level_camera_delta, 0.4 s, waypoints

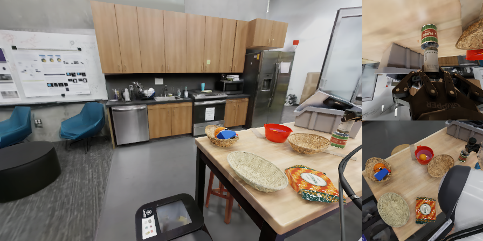R 878 256 724, -3 56 83, -100 -5 0, 48. Camera 414, 0 33 94, 100 1 0

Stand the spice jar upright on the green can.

R506490512502499497461
